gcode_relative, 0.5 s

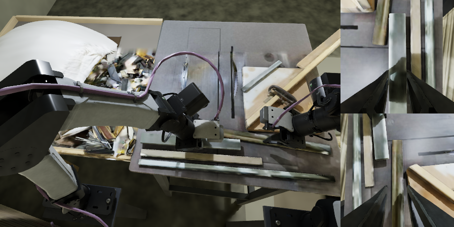R 234 -218 49, 5 54 -84, 100 -8 1, 38. L 199 -17 32, 3 -47 -88, -100 -3 -2, 34. Camera -29 12 619, 47 11 -87, 12 -99 -6

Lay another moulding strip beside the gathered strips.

T1 G91 G1 X-1.1 Y-1.1 Z-18.0 A-0.3 B-0.1 C-0.4 S38.4
T2 G91 G1 X-0.4 Y-1.9 Z-9.5 A-0.3 B0.4 C-0.3 S20.9
